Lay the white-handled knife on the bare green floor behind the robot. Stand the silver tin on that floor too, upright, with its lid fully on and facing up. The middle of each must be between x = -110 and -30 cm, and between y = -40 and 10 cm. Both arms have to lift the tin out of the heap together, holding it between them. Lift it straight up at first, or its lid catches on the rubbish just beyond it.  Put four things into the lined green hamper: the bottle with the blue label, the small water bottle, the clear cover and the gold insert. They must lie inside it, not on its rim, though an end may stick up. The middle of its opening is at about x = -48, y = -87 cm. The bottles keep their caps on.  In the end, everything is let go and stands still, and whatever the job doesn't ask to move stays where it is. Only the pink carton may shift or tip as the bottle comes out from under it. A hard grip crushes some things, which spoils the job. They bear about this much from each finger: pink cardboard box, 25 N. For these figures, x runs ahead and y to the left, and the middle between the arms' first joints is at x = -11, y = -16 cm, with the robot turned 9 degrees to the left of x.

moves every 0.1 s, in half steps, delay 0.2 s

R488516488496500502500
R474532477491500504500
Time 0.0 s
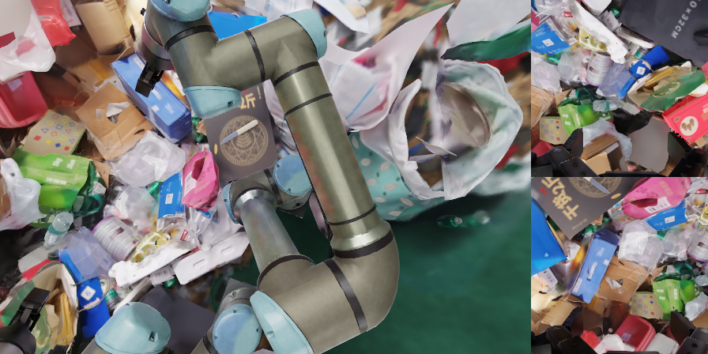C577 R432649347455588518462499407088 L382652218456589513466497406088

R450560453484498507500
R436576441480498509500
R422596426475498512500
R417602424474498514500
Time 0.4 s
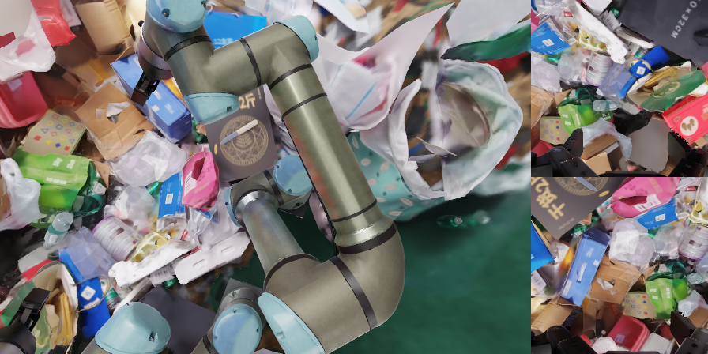C577 R426656342453587512463492407088 L382652218456589513466497406088

R415606420474498514500
R415604420473498512500
R415606420473498512500
R415608420473498512500
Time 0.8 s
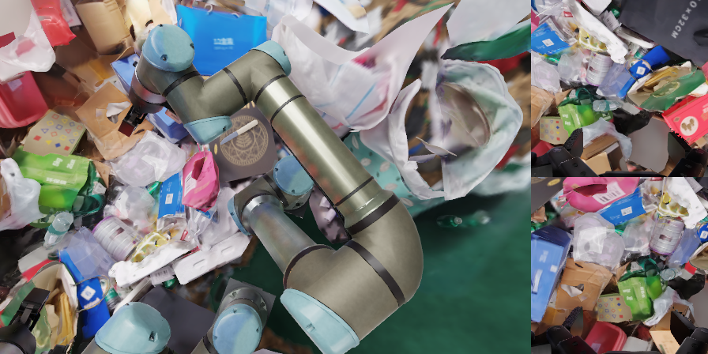C577 R412674328445584497465475410088 L382652218456589513466497406088

R416608422475498512492
R416606422474498510492
R415606420474498510487
R417606419473498512494
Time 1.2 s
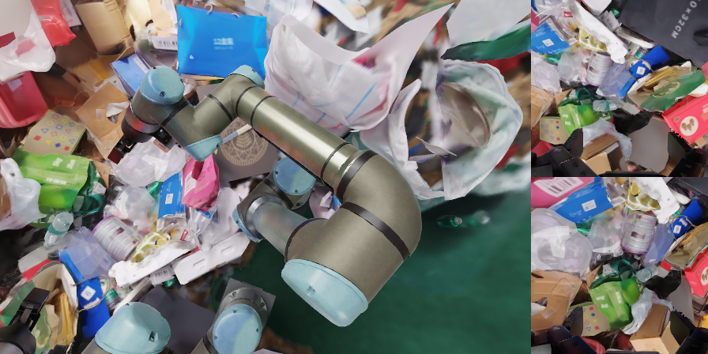C577 R396693314439578483469457415084 L382652218456589513466497406088

R418608421475498512490
R419608423474496510494
R417610424476496509490
R417610424474496510494
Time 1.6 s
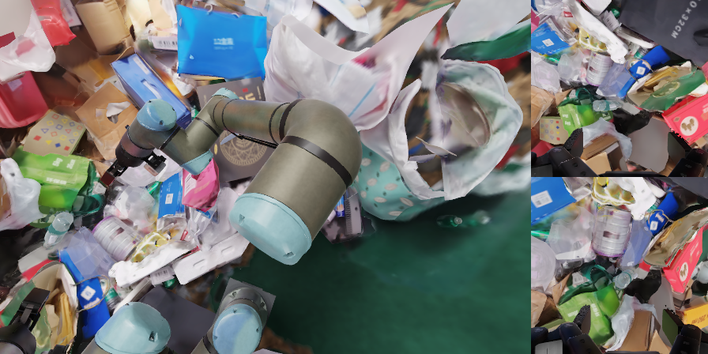C577 R381713300434569470474442423072 L382652218456589513466497406088

R417610424476498511490
R419610423476498509494
R419612425477498508492
R420614426477498508500
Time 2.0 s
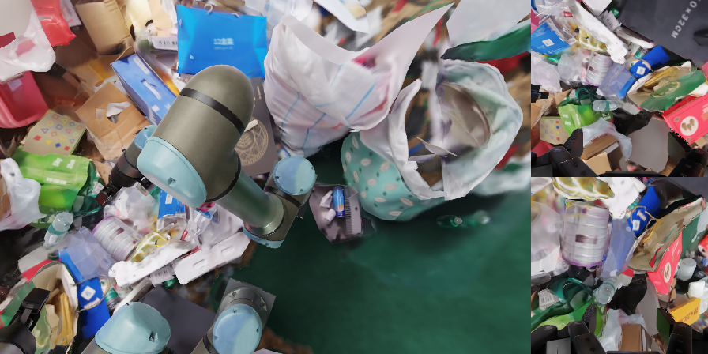C577 R366732287431560459479429432062 L382652218456589513466497406088

R422614430482498508500
R422614430482498508500
R433602440486498504500
R444592451488498503500
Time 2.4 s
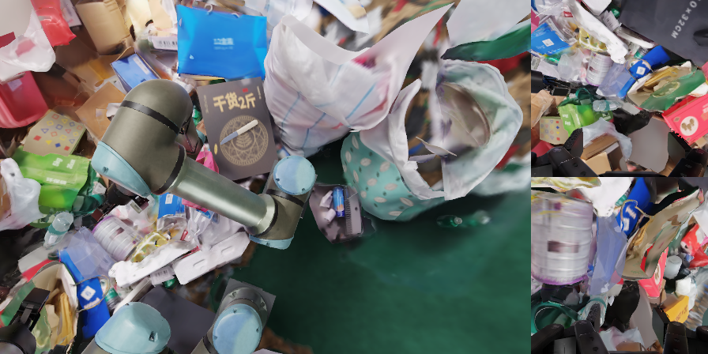C577 R352752274429550451484420442056 L382652218456589513466497406088

R461568467
R470554477
R486526489
R496512495
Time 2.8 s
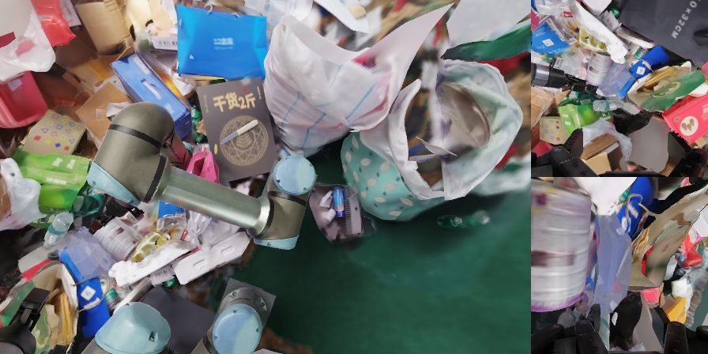C577 R342768266428545447486416447056 L382652218456589513466497406088

hold
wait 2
R485516491
R472532482
R455550470
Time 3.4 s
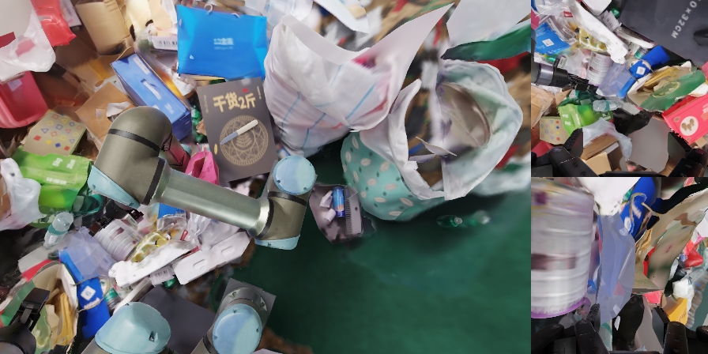C577 R341770264428545447486416447056 L382652218456589513466497406088

R454556466
R448556462
R448554462
R455542468498500501500
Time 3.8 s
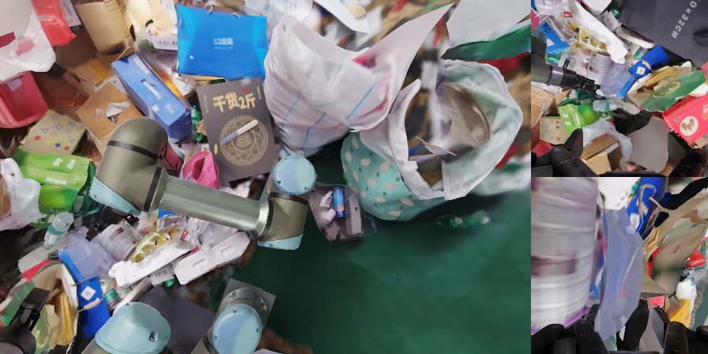C577 R333778260428545447486416447056 L382652218456589513466497406088

R465534472
R476522480
R479516483
R487510491500500500488
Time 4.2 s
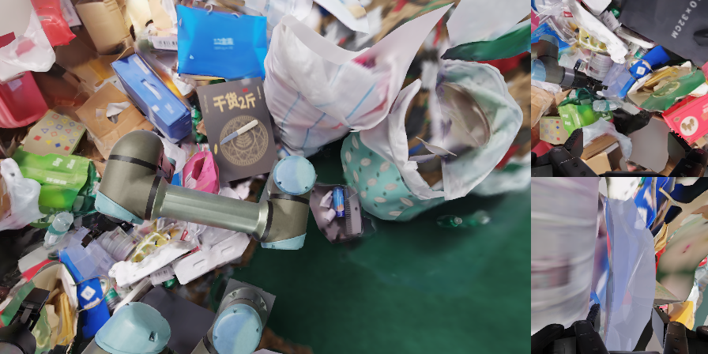C577 R326785254428545447487416447056 L382652218456589513466497406088

R492506493500498500488
R498502496500500500460
R498498496500500500460
R498496496500500500460
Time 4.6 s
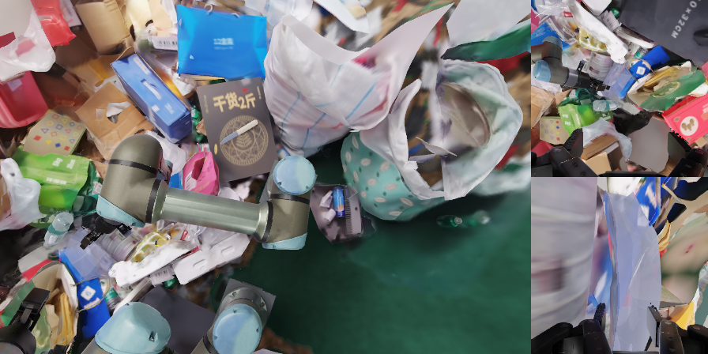C577 R323787253428544447487416447045 L382652218456589513466497406088

R498494496500498500471
R498494496500500500476
R499494498500500500476
R499496498500500500478
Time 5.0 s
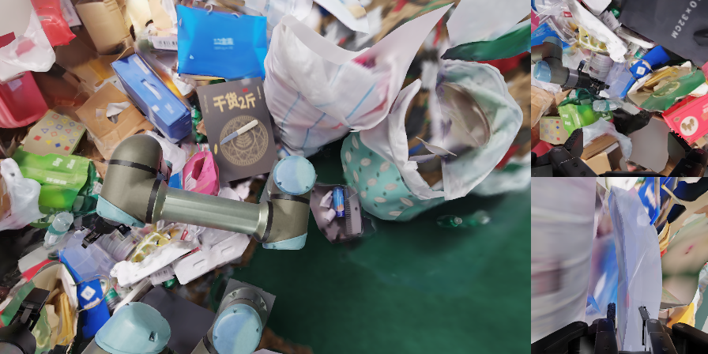C577 R323787252428545447487416447024 L382652218456589513466497406088

R499496498500500500478
R498496501500500500478
hold
hold
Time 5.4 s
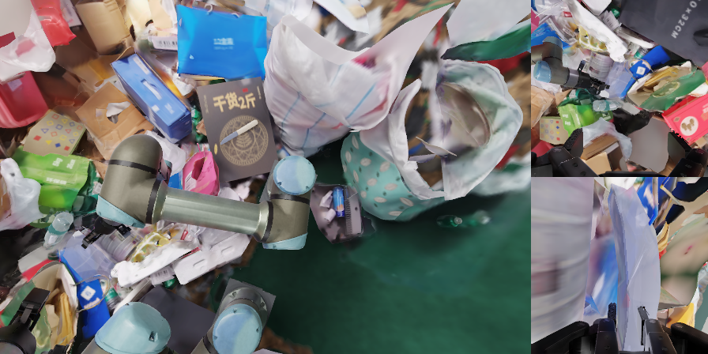C577 R323786252428545447487416447022 L382652218456589513466497406088

hold
hold
R496492511
R492482521
R490472531
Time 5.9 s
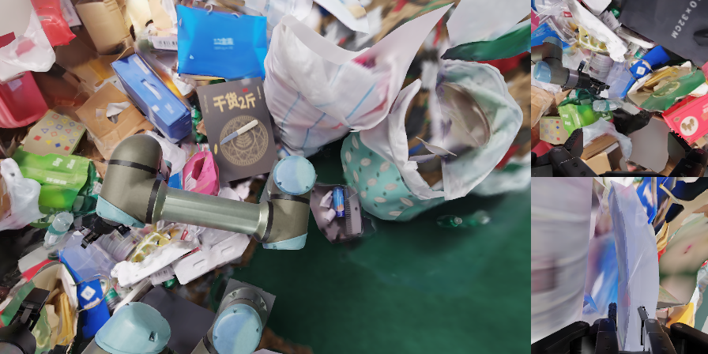C577 R323786252428545447487416447022 L382652218456589513466497406088

R492470530
R498458534500500500480
R500446539500500500480
R511422548500500500480
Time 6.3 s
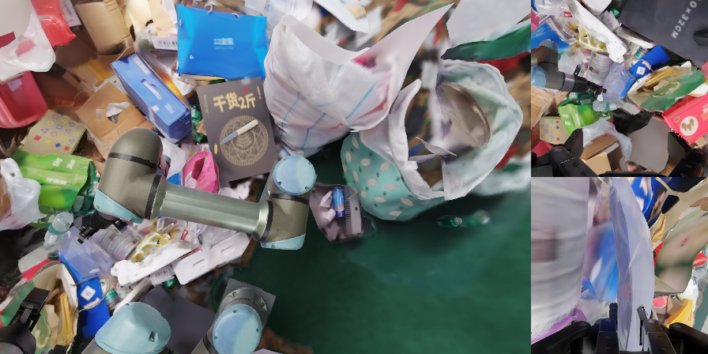C577 R322781257428545447487416447020 L382652218456589513466497406088

R516410554
R525398555
R529398553
R532402547
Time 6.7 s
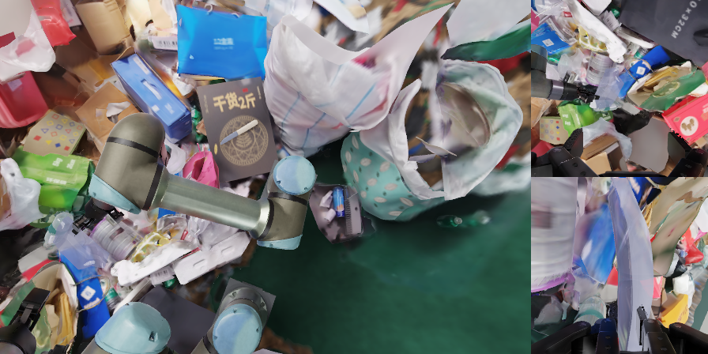C577 R324768266428545447487416447020 L382652218456589513466497406088

R533408544
R528430531
R522450523
R509478509
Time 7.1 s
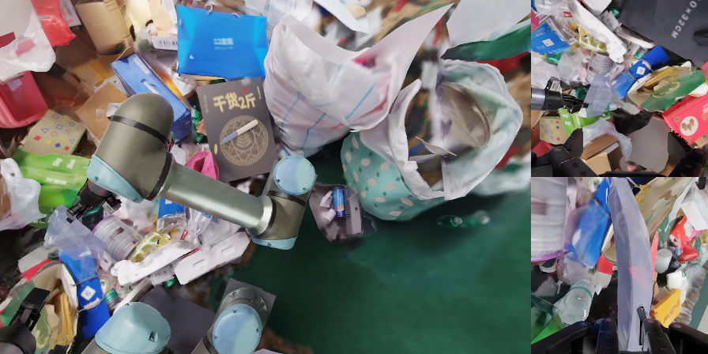C577 R329751274428545447487416447020 L382652218456589513466497406088

R504490505
hold
hold
hold
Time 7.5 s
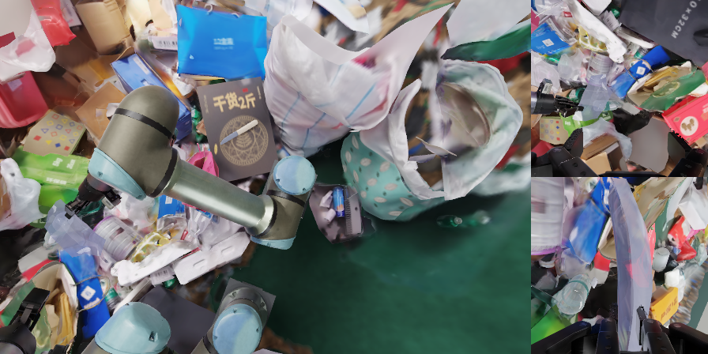C577 R331746276428545447487416447020 L382652218456589513466497406088

hold
R511480510499500498490
R521460521497502497490
R544428544492504493490
R559412557491506489490
R582398573486510484490
R589398578485512482490
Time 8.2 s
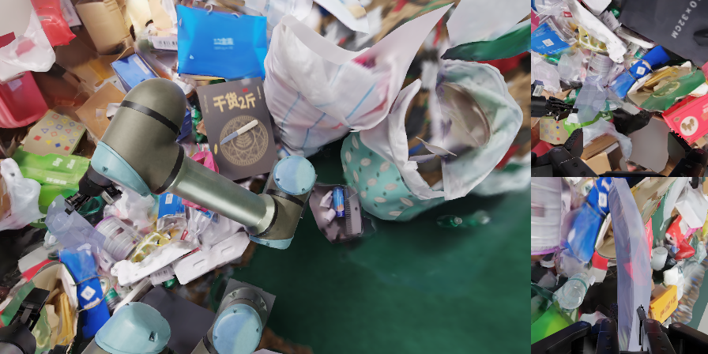C577 R336738281429545447483415450019 L382652218456589513466497406088

R600406584482514480490
R601408586482512480490
R609416589479514479490
R609418589479516479490
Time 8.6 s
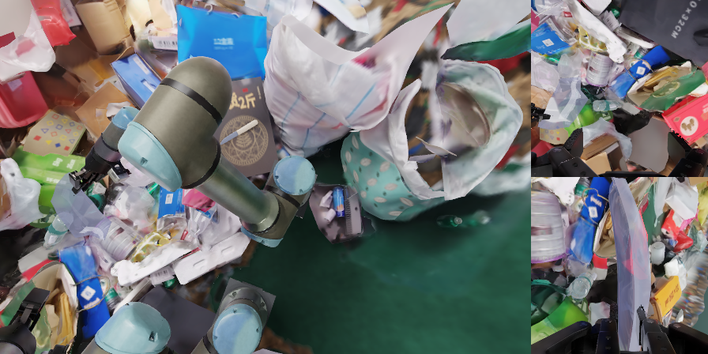C577 R353720295430548447470413460019 L382652218456589513466497406088

R614426591480518476490
R613428589479518474490
R618434589479518474490
R618436591477518473490
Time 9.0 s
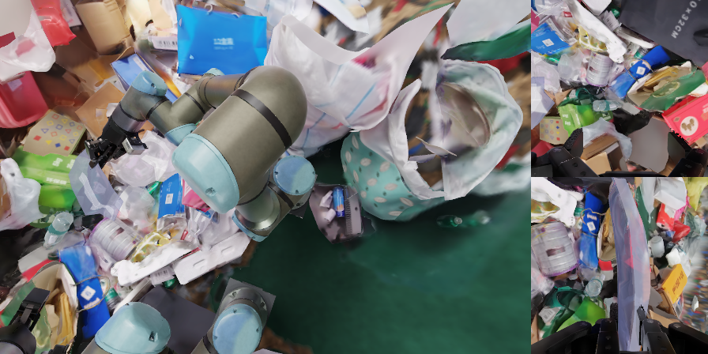C577 R372706311432551447454415475019 L382652218456589513466497406088

R621440592479520474490
R621440592479520472490
R624444589479520472490
R624444589477520473490
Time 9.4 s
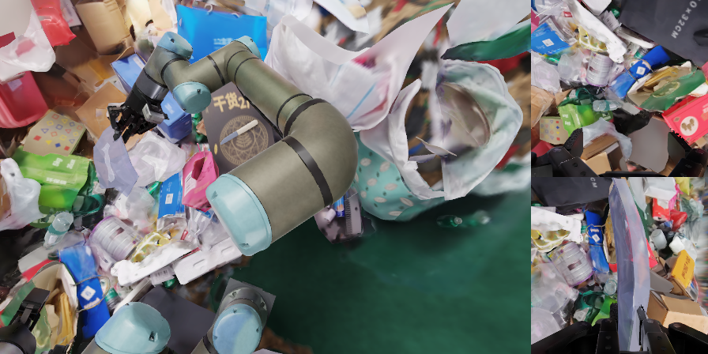C577 R394695327435555448438422493019 L382652218456589513466497406088

R626448588479522472490
R626450588479522472490
R630452588480522472490
R631454585479522472490
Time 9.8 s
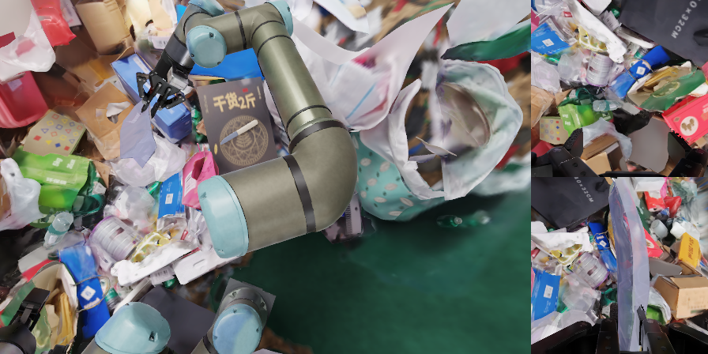C577 R416685343438559448426434513019 L382652218456589513466497406088

R633456584479524472490
R632458583479524472490
R636460581480526472490
R637460578480524472490
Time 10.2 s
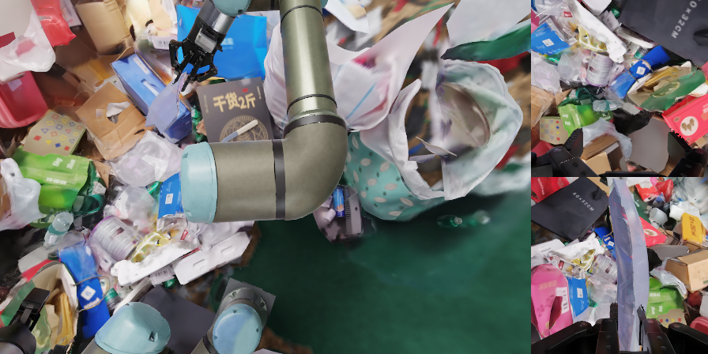C577 R440676358441563449419450531019 L382652218456589513466497406088

R641462574480526472490
R642464571479526472490
R646468565480526472490
R647470562480526472490
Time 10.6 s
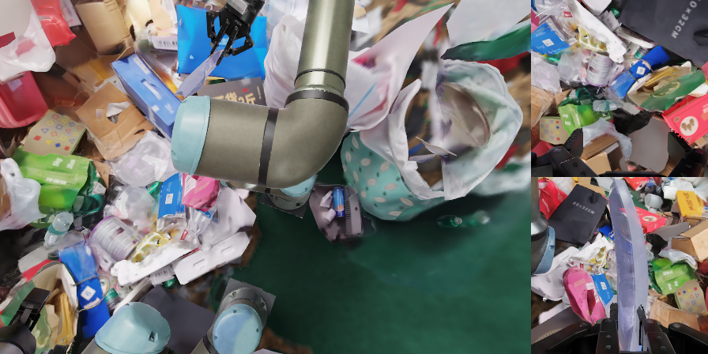C577 R465669372445567450418470549019 L382652218456589513466497406088

R650474555480526472490
R651476552480528472490
R656478543481528473490
R658480538483528473490
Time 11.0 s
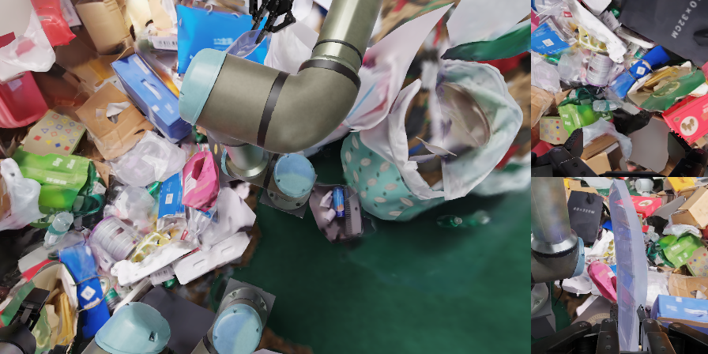C577 R491664382449570450424491565019 L382652218456589513466497406088

R661484525483530473490
R660486519482530471490
R663488509483530473490
R665490504483528473490
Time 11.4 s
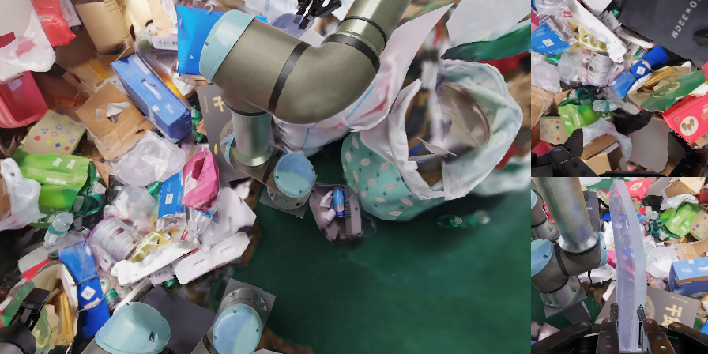C577 R519660388453574452437510577019 L382652218456589513466497406088

R664494493484530474490
R662496488483530473490
R661500482484530474490
R662502479486530474490
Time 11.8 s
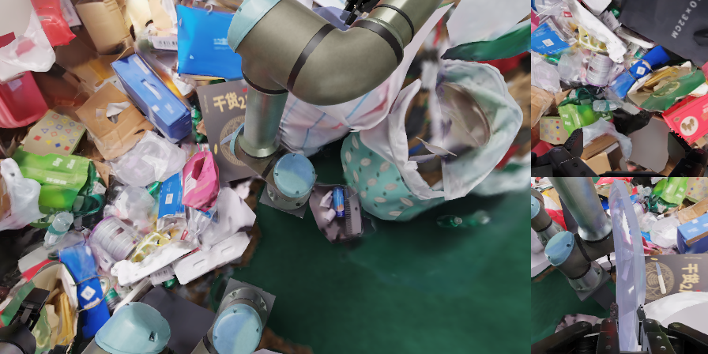C577 R549658389457576452456528585018 L382652218456589513466497406088

R663508472486530474490
R663510467488530473490
R661512464486530474490
R659514463488532475490
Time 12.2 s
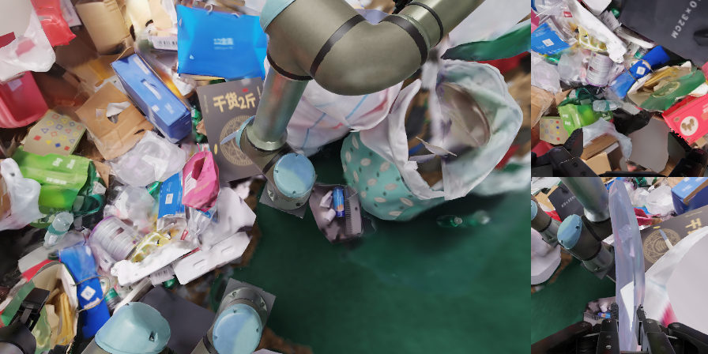C577 R577658384461579453478541588018 L382652218456589513466497406088

R657520459488532475490
R656526455488532475490
R654534452488530475490
R650542449489530476490
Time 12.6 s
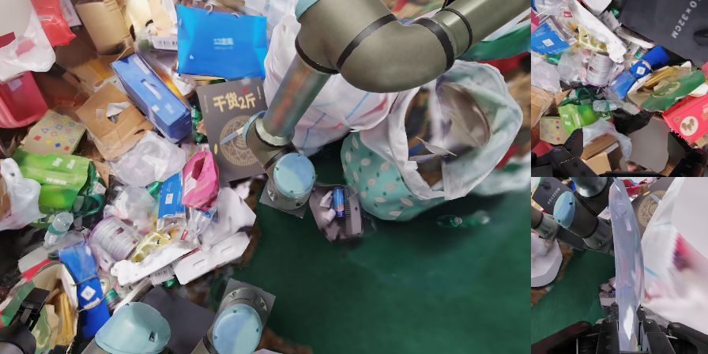C577 R606661377465582455503549587018 L382652218456589513466497406088

R644556445489530476490
R642566444489530476490
R630584443492528477490
R623592442493526479490
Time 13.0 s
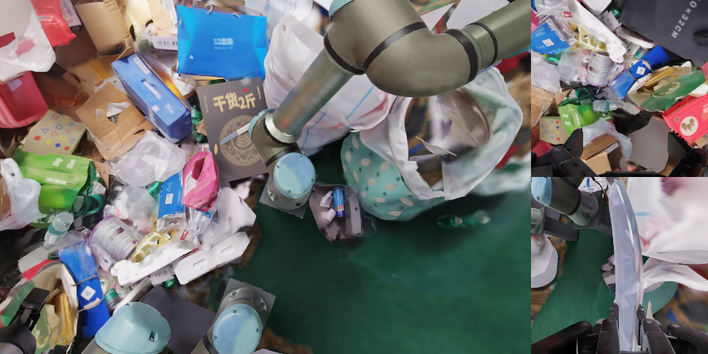C577 R632669368469584455527553580018 L382652218456589513466497406088

R607610440494526483490
R598618440493524484490
R576620445494520487490
R563614451495516489490
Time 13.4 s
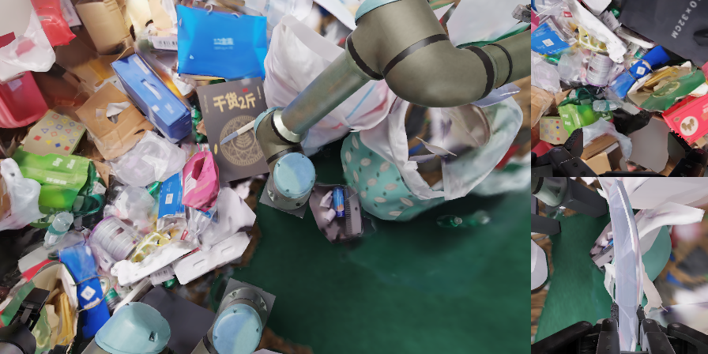C577 R653685358473586456547551572018 L382652218456589513466497406088

R541588464497510493490
R530568473498508495490
R512534488
R506518495
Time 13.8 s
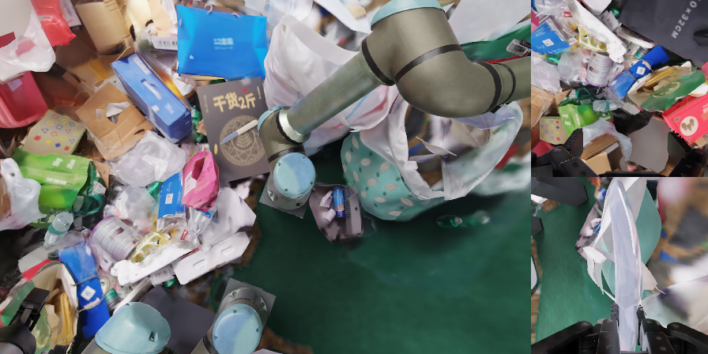C577 R664703350475587457557550566017 L382652218456589513466497406087

R499504498
R500504500
R500504500
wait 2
R502524499
R502546499
R500584500
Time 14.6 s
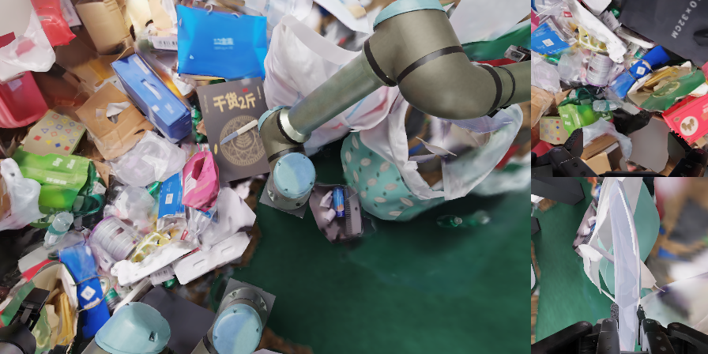C577 R665707349475586457558549565018 L382652218456589513466497406087

R500604500
R499622498
R499624498
R499626498
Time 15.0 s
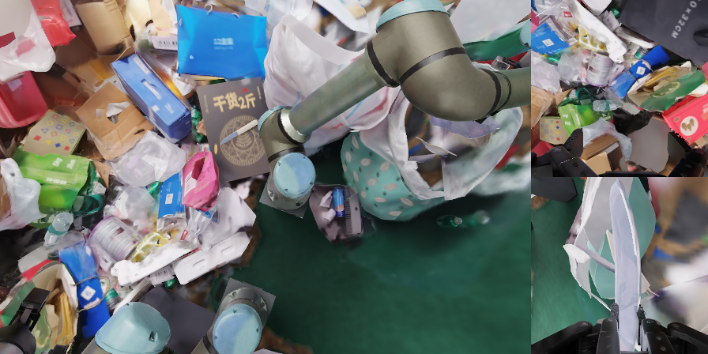C577 R665721349475587457558549565018 L382652218456589513466497406087

R500626500500498500490
R499614498
R497604499
R497574499
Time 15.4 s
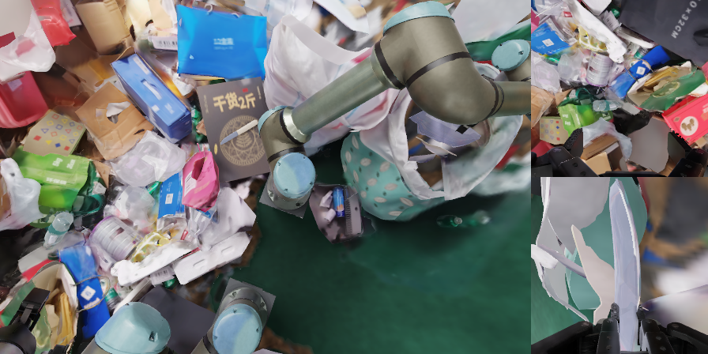C577 R666743349475587457558549565017 L382652218456589513466497406087

R498554501
R498534501
R498532501
R497522499501500502534
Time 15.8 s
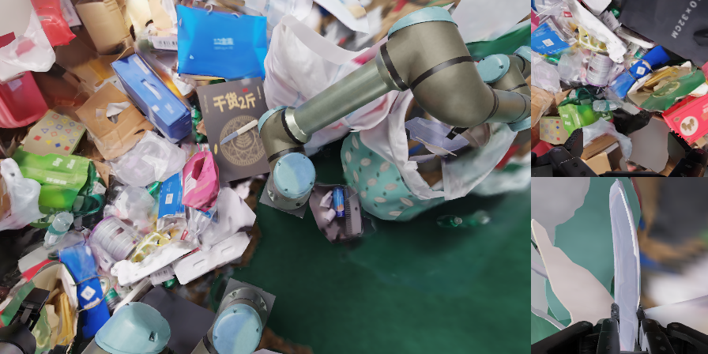C577 R666756349475587457558549565017 L382652218456589513466497406087

R497514499501500502534
R497506499500500500534
R499504498500500500524
R499502498500500500511
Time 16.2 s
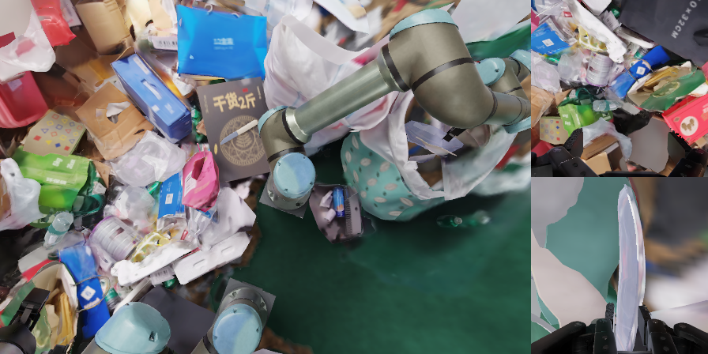C577 R665760349475587457557549566033 L382652218456589513466497406087

hold
hold
hold
hold
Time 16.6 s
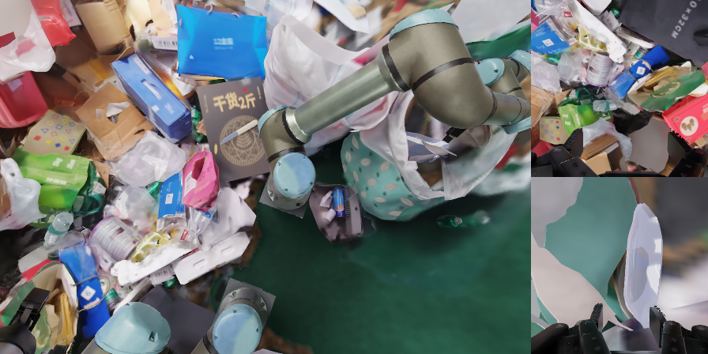C577 R665760349475587457557549566051 L382652218456589513466497406087

R503474507
R506450513
R511402524
R511372528500498500500
R504338533503494501500
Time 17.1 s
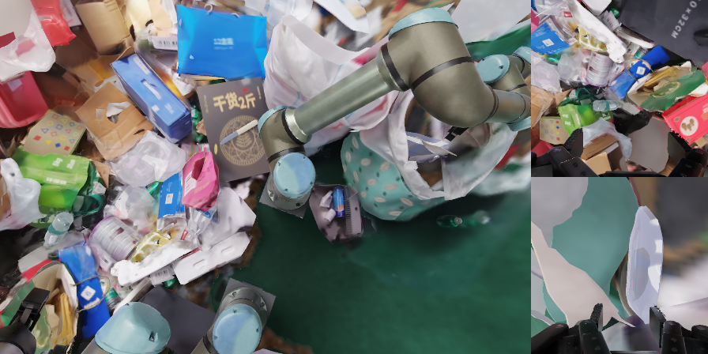C577 R666755350474586457557550565051 L382652218456589513466497406087

R496324530503490501500
R480316529505486502500
R468318526504482505500
R444326526507476506500
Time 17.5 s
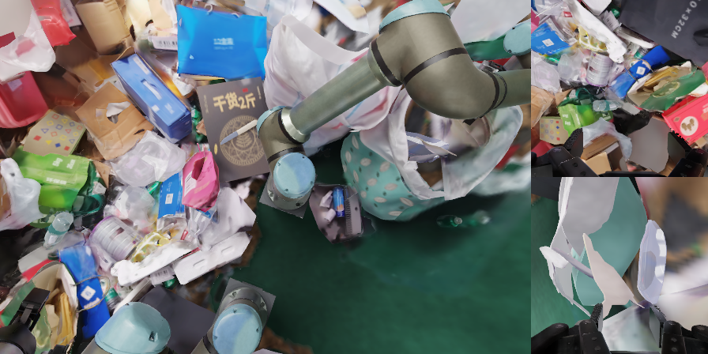C577 R666727355475587457554549568051 L382652218456589513466497406087

R428332526508470507500
R401350530510462508500
R386362534510456513500
R364388544510448513500
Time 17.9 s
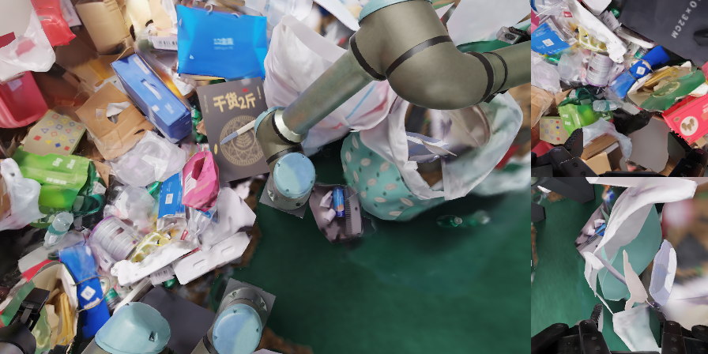C577 R656697360478588457540548578051 L382652218456589513466497406087

R354404551511444515500
R340432558511440515500
R336442560510438517500
R331462559507436516500
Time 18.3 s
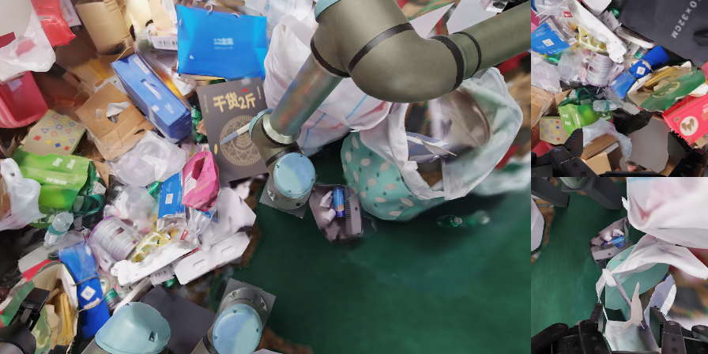C577 R632677368485589457509545589051 L382652218456589513466497406087

R331468558507436516500
R327480555507436516500
R326484553506436517500
R323490546504436518500
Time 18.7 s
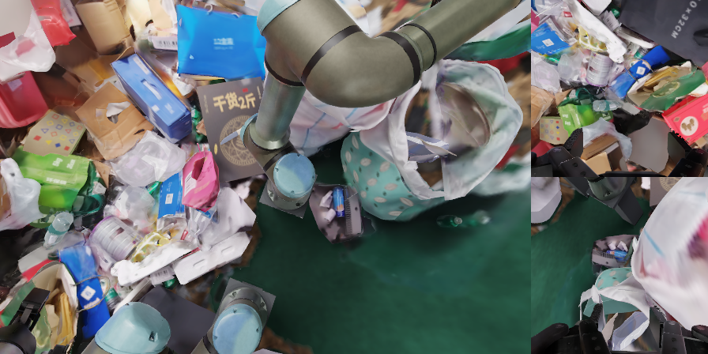C577 R602670378492590457469539587051 L382652218456589513466497406087

R323492541503436516500
R319496532501434517500
R319500528500434515500
R317504518499434516500
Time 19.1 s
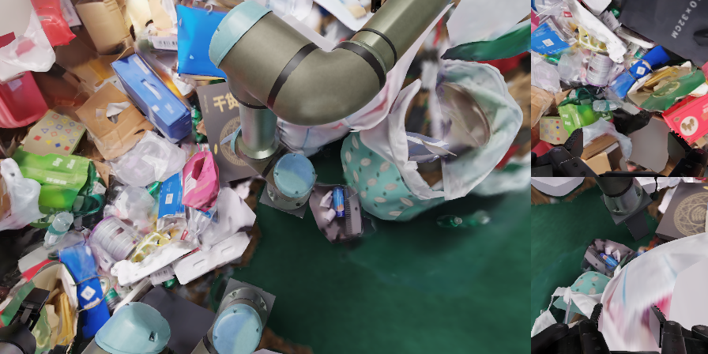C577 R570668386500590457434532568051 L382652218456589513466497406087

R319506512497434517500
R317510500495434518500
R319514493495434518500
R319518479494434516500
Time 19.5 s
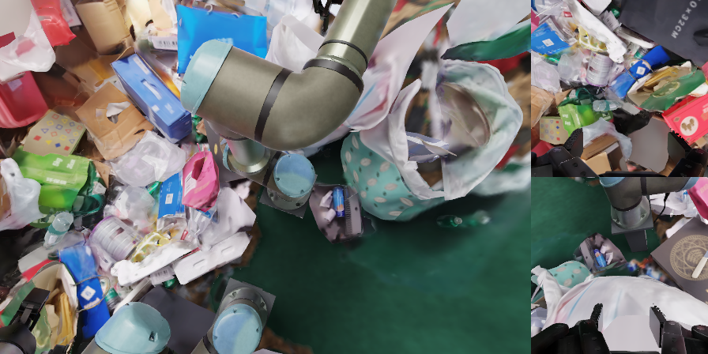C577 R537669390508590458409524534051 L382652218456589513466497406087

R322520471492434517500
R324524457490434516500
R327528449488434517500
R332534436488432517500
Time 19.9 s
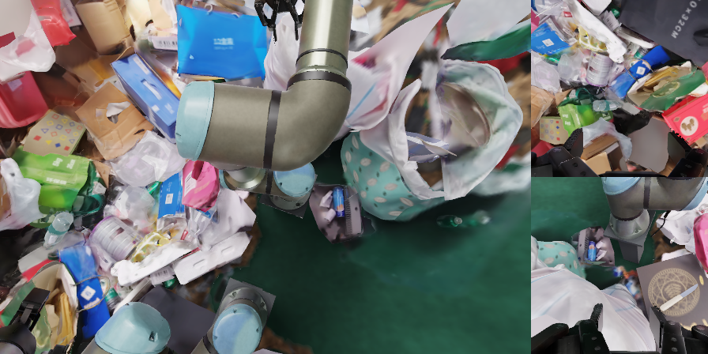C577 R505672386516590459401514493051 L382652218456589513466497406087

R336538430486434517500
R343544420483434516500
R345548417483436516500
R352554407481434515500
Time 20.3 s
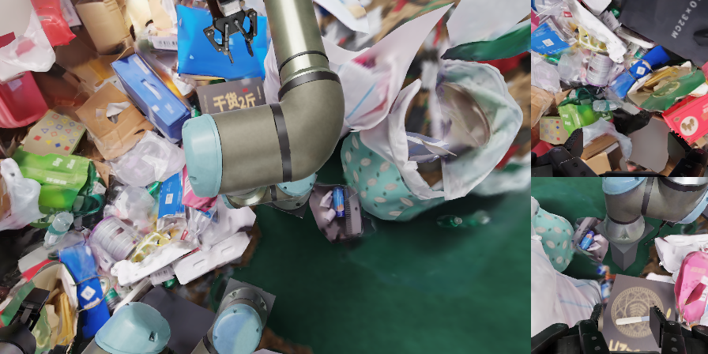C577 R475678375523588459412502453051 L382652218456589513466497406087

R357558403481436515500
R363562398479436516500
R367566396479438516500
R371570390476438515500
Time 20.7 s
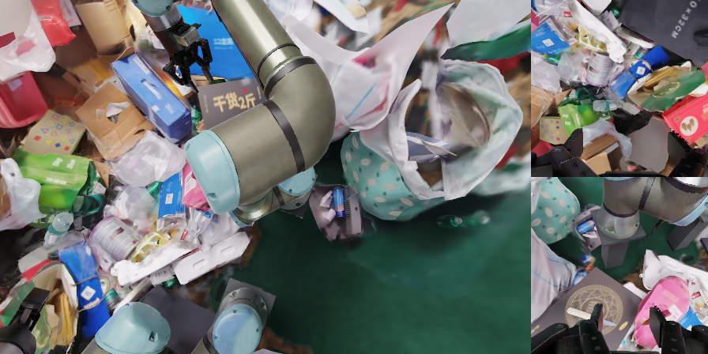C577 R448688358531586460438487423051 L382652218456589513466497406087

R373572386475438513500
R380574386474438514500
R381574385474438516500
R385578383472440515500
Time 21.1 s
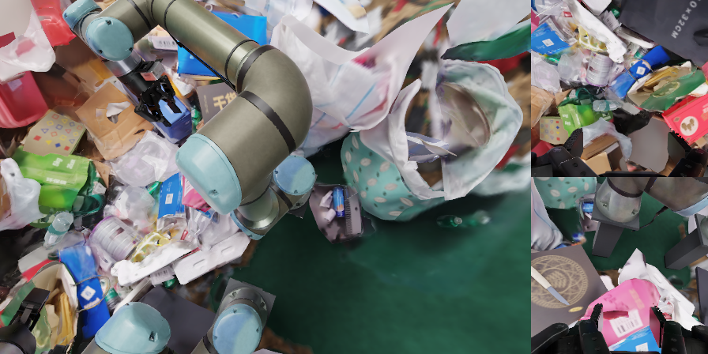C577 R425701339539584461473470409051 L382652218456589513466497406087

R385580383472442515500
R391586382471444513500
R392588380469442514500
R396592378468444512500
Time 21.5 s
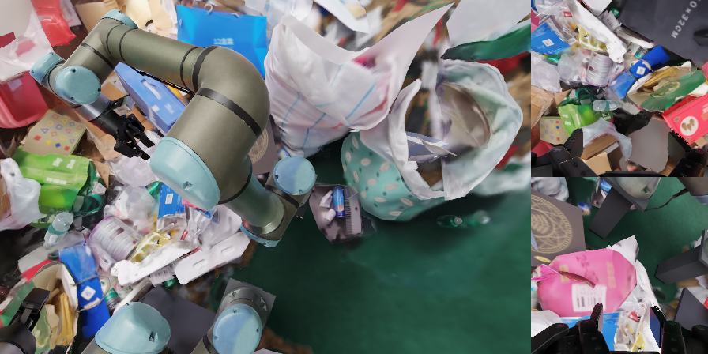C577 R405715318545581462511453413051 L382652218456589513466497406087

R399594379466444513500
R406600380468448512500
R408602379466448513500
R415610381468452512500
